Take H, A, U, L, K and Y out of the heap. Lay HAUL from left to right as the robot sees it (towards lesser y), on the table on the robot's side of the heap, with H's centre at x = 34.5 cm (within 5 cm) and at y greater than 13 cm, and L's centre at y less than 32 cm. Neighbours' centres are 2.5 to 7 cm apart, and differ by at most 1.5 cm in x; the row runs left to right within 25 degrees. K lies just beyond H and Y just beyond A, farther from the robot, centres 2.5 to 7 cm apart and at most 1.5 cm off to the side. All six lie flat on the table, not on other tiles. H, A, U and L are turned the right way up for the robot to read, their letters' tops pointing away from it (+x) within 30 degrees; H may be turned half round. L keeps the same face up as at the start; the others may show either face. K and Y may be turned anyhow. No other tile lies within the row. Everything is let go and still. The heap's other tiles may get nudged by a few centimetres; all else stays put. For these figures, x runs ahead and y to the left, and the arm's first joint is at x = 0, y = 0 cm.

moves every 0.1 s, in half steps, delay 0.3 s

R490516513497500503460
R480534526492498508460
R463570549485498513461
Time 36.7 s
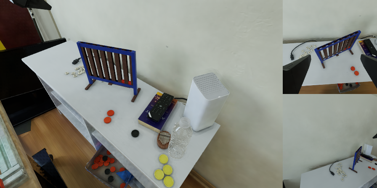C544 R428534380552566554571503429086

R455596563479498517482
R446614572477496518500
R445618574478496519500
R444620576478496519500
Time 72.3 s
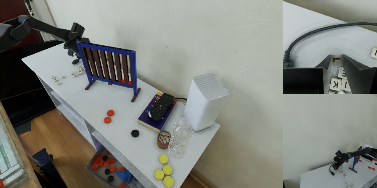C544 R419635465519585549593500464015

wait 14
R493492486496492498500
R485486474492482499500
R473482447485462495500
R464482423480448496500
R454492405480438496500
R451496399483436499500
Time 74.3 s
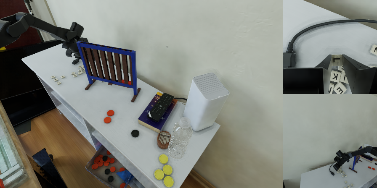C544 R417633461515587547596498472015

R450502397487434501500
R448502396490434502500
R449512392494438504500
R448518391496440505500
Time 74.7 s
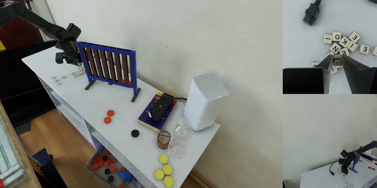C544 R408631442497592539599497515015

R453524403499452506500
R458528416502464505500
R471534441503482503500
R482534461502492501500
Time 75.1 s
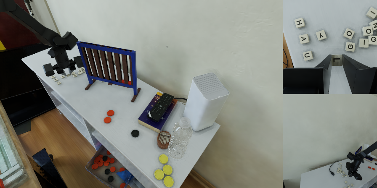C544 R396633418476593529581503558015

R492526483
R497520492
R500508500
hold
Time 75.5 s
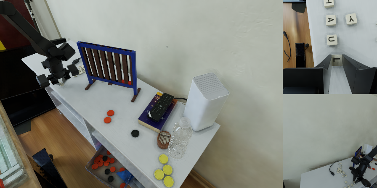C544 R392638410472592528576503564015

hold
hold
R501500498500500500514
R501500498500500500514
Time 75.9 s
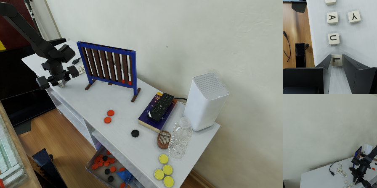C544 R392640410472592529576503564015

R502482505500500500509
R504460515
R509450548502520501500
R513450574505540502500
R516460592509562504500
